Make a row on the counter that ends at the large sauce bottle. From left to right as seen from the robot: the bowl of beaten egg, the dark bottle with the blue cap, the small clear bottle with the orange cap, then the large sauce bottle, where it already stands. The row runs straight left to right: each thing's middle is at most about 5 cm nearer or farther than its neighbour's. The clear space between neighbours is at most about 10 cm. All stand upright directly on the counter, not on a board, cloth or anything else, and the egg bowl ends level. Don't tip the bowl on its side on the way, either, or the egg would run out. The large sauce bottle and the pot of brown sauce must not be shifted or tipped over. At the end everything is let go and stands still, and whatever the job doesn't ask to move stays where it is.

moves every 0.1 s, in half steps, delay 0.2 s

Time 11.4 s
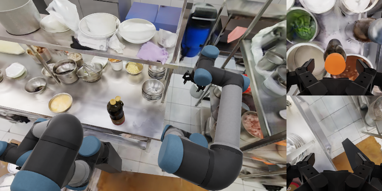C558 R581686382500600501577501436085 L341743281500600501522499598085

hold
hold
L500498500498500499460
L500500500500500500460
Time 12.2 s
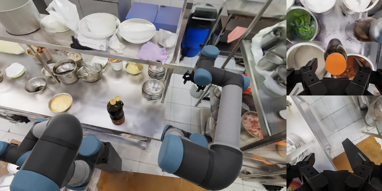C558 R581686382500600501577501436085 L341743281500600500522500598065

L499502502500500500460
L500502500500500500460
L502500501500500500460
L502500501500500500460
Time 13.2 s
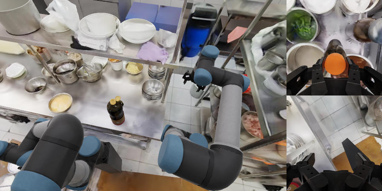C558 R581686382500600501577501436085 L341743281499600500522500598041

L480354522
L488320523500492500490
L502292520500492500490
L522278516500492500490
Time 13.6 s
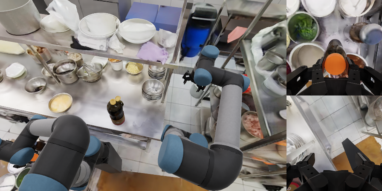C558 R581686382500600501577501436085 L339733283500600500521500598041

L539278510500492500490
L552292505499492502490
L556322500501494503490
L548364499
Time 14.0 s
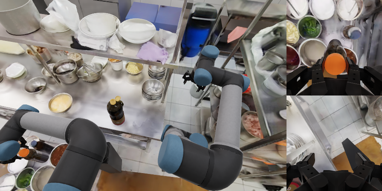C558 R581686382500600501577501436085 L341708285501600500518500598041

L534410497
L520446498
L509470499
L504482502
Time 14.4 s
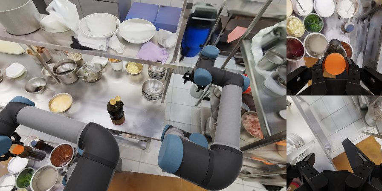C558 R581686382500600501577501436085 L347691285500600500516500599041

L499488502
L499492502
L499496502
hold
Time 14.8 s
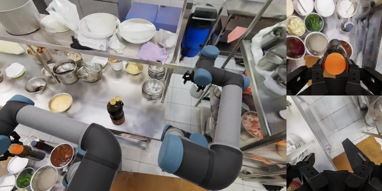C558 R581686382500600501577501436085 L348688285500600500515500599041

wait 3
L498502504
L498504519
L498508540
L501510568
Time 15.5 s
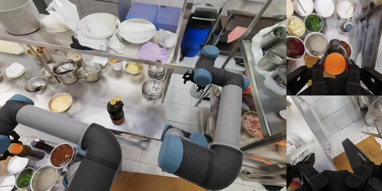C558 R581686382500600501577501436085 L348688285499600500515500599041

L505514596
L512518625
L523522649
L536526670
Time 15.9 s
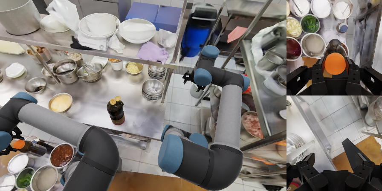C558 R581686382500600501577501436085 L348688293499600500515500599041

L554528684
L573530695
L595532700
L616534697
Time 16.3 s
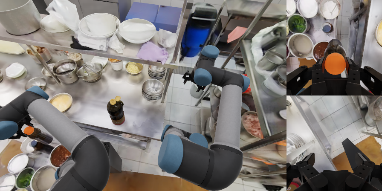C558 R581686382500600501577501436085 L351691312499600501515499599041

L636534691
L654536679
L669536664
L681536647
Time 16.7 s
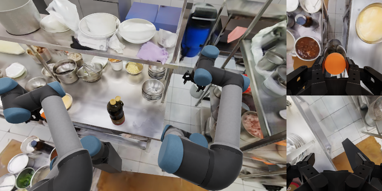C558 R581686382500600501577501436085 L361694334499600501516499599041

L688534626
L688534604
L684532583
L676530562
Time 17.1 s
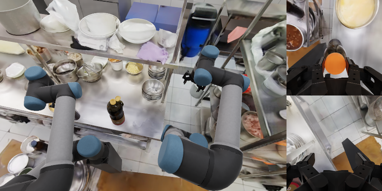C558 R581686382500600501577501436085 L385698356500600501516499599041

L663528546
L646526530
L625522519
L600518510
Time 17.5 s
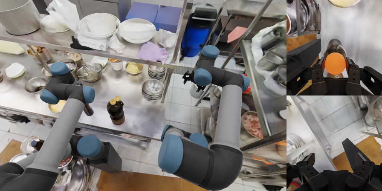C558 R581686382500600501577501436085 L406701365500600501516500599041

L572514505
L543510501
L524508499
L509506499
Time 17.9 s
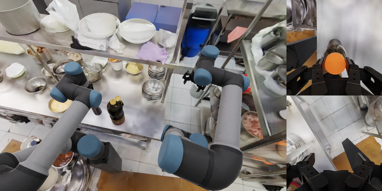C558 R581686382500600501577501436085 L419703367500600500516500599041

L503506499
L501506498
L498506499
L498504499
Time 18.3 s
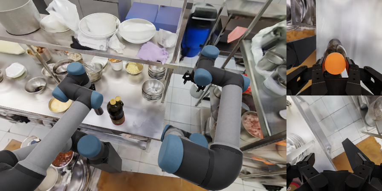C558 R581686382500600501577501436085 L422703367500600500516500599041

hold
hold
hold
hold
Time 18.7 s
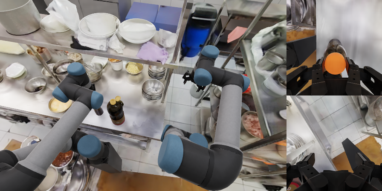C558 R581686382500600501577501436085 L421704367499600500516500599041

hold
L500516500
L500546500
L500562500
L500554500
L500540500
L500522500
L500512500
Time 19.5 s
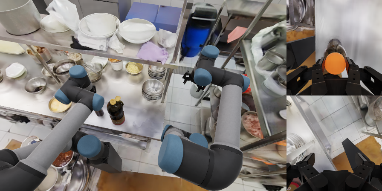C558 R581686382500600501577501436085 L421709367499600500516500599041

L500504500
hold
hold
hold
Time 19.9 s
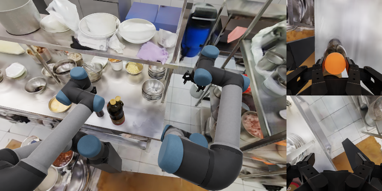C558 R581686382500600501577501436085 L421711367499600500516500599041

L500502500
L500504500
hold
L500504500
L500504500
L500504500498500499540
L500504500498500499540
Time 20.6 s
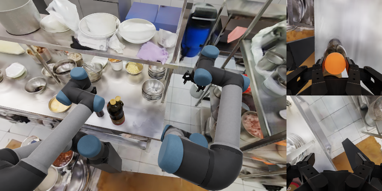C558 R581686382500600501577501436085 L421712367499600500516500599041

L501502498500500500540
L501502498500500500540
L501500498500500500540
L500500500500500500526
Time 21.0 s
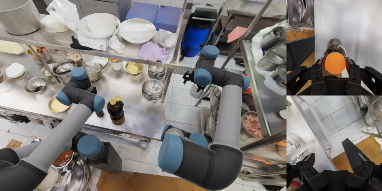C558 R581686382500600501577501436085 L421712367499600500516500599051

L500500500500500500511
hold
hold
hold
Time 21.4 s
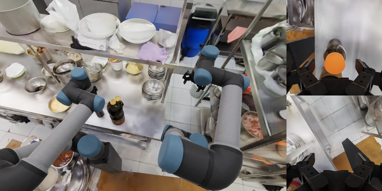C558 R581686382500600501577501436085 L421713367499600500516500599084

hold
L496500500
L484500502
L465502505
L442504508
L416506508
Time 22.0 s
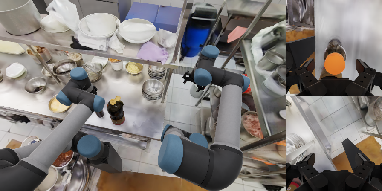C558 R581686382500600501577501436085 L421713367499600500516500599085

L390508507501502498500
L365510501
L343514491
L322516478500504500500
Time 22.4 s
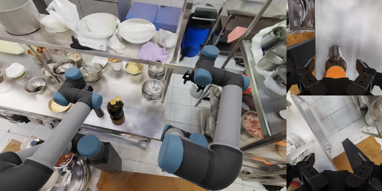C558 R581686382500600501577501436085 L414713367499600500516501599085

L305518462
L294522442
L284524420500504500500
L281526396
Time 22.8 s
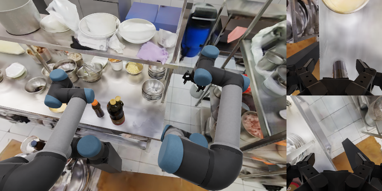C558 R581686382500600501577501436085 L392716365500600499517501598085

L285528373502504501500
L292530350
L306530332502504501500
L323532320
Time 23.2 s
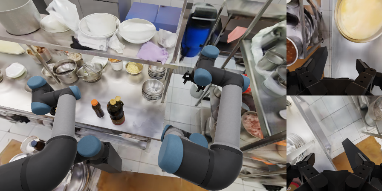C558 R581686382500600501577501436085 L366719354500600499519501598085

L342532310500504500500
L364530309
L386528314
L409526326500504500500
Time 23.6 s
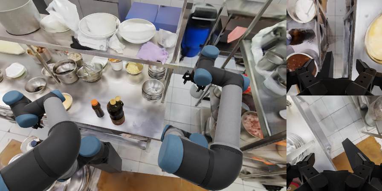C558 R581686382500600501577501436085 L344723334500600500520500598085

L429522346
L448518373
L462512405
L476508440
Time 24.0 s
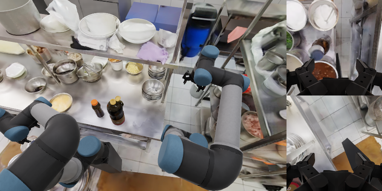C558 R581686382500600501577501436085 L334726315500600500522500598085

L484504465
L490500483
L493498491
L493498495
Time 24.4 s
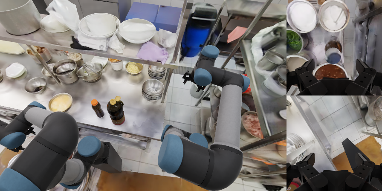C558 R581686382500600501577501436085 L330728304500600500522500597085

L494498498
L496498498
hold
hold
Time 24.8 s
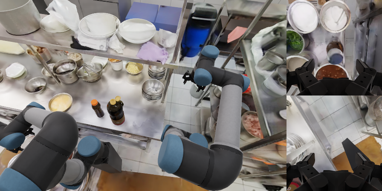C558 R581686382500600501577501436085 L329728303500600500522500597085

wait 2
L501524503
L502568501
L503590499
L505580498
L505558498
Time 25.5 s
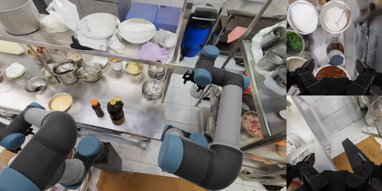C558 R581686382500600501577501436085 L328730303500600500522500597085

L505536498
L505520498
L505512498
L505508498
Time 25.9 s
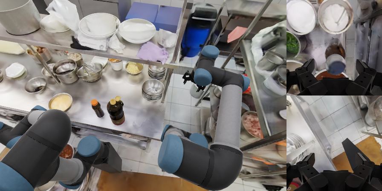C558 R581686382500600501577501436085 L328738303499600500522500597085

L505504498
L503502499
hold
hold
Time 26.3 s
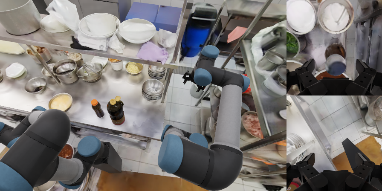C558 R581686382500600501577501436085 L329739303500600500522500597085

hold
L500500500500500500460
L500502500500500500460
L500502500500500500460
hold
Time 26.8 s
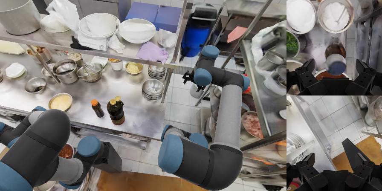C558 R581686382500600501577501436085 L329739303500600500522500597085

L500500500500500500460
L500500500500500500460
L499500502500500500460
L499500502500500500460
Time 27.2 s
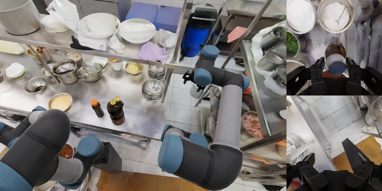C558 R581686382500600501577501436085 L329739303500600500522500597045

L500498500500500500462
L500498500500500500462
L500498500500500500462
hold
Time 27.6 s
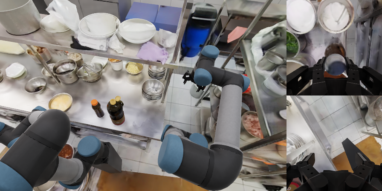C558 R581686382500600501577501436085 L329739303500600500522500597038

L501490503
L505466509
L511428515
L521382522
L535340526
L555306524
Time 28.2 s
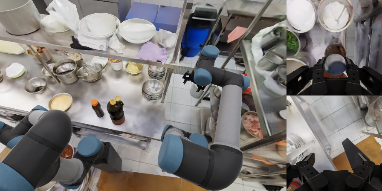C558 R581686382500600501577501436085 L330736303501600499522500597038

L578284516
L598276505
L612284492
L619304481
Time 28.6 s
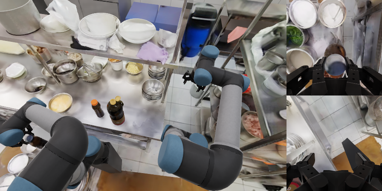C558 R581686382500600501577501436085 L336716306501600499522501597038

L611334476
L591376476
L562418483
L537450490
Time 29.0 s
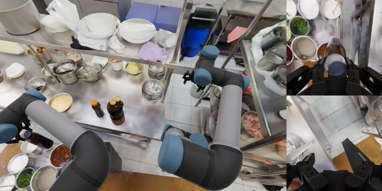C558 R581686382500600501577501436085 L349693304501600499522501597038

L517472496
L507482499
L502490501
L499494502
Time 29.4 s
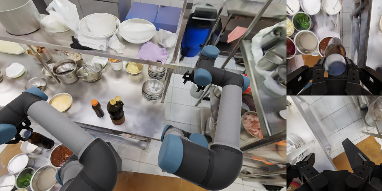C558 R581686382500600501577501436085 L355685302501600499522501597038

L497500503
L497502503
L495504502
L497504501
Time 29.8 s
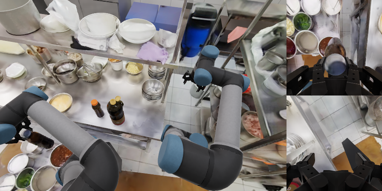C558 R581686382500600501577501436085 L356684302500600500522500597038

L497504501
L498504499
hold
hold
hold
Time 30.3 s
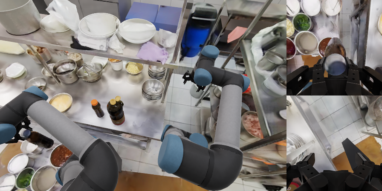C558 R581686382500600501577501436085 L355684303500600500522500597038

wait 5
L501500509
L499504532
L498512566
L498520610
L506528653
L522534692
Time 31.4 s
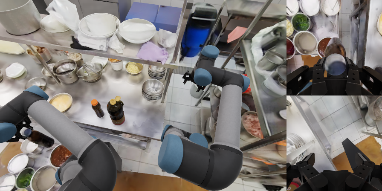C558 R581686382500600501577501436085 L355685306500600500522500598038

L544540721
L571544741
L565536689
L586538691
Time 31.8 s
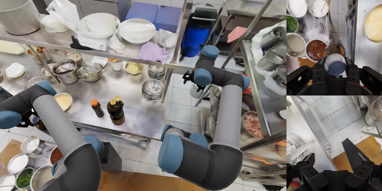C558 R581686382500600501577501436085 L357689326500600500522500598038

L608540685
L630542689
L646544682
L651540660
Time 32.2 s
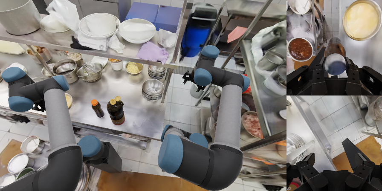C558 R581686382500600501577501436085 L366693350500600500522500598038

L638536631
L610526595
L574518560
L544510534
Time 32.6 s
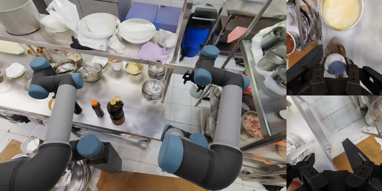C558 R581686382500600501577501436085 L383698370500600500522501598038

L524506519
L513502510
L508500506
L505500504
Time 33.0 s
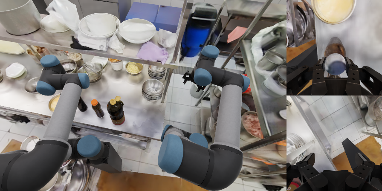C558 R581686382500600501577501436085 L389700375500600500522501598038

L503500503
hold
hold
hold
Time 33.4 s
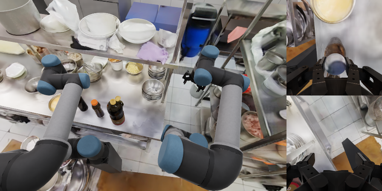C558 R581686382500600501577501436085 L390700375500600500522500597038

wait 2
L500516500
L500546500
L500560500
L501554498
L501540498
L499524497
L499512497
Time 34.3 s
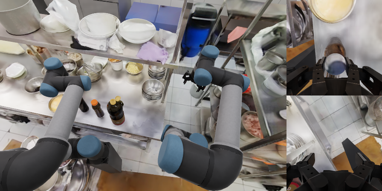C558 R581686382500600501577501436085 L390706376500600500522500597038

L500506500
hold
hold
hold
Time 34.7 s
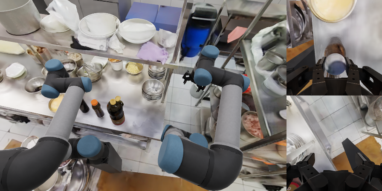C558 R581686382500600501577501436085 L390708376500600500522500597038

L500502500
L500504500
L500502500
L500504500
L500504500
L500504500500500500540
L500504500500500500540
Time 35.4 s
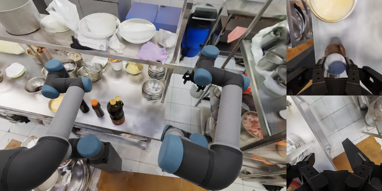C558 R581686382500600501577501436085 L390708376500600500522500597038

L500502500500500500540
L500500500500500500540
L500500500500500500540
L501500498500500500527
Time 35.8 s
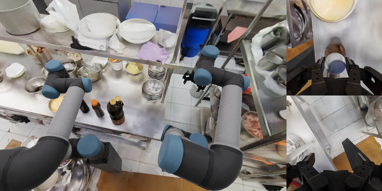C558 R581686382500600501577501436085 L390709376500600500522500597050

L501500498500500500512
L501500498500500500507
hold
hold
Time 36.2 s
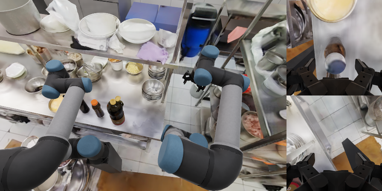C558 R581686382500600501577501436085 L390709376500600500522500597081

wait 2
L499468502
L499406502
L499374502
L499386502
L498416499
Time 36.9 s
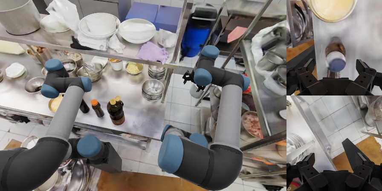C558 R581686382500600501577501436085 L390705375500600499522501597085

L498450499
L500472500
L499486502
L499490502
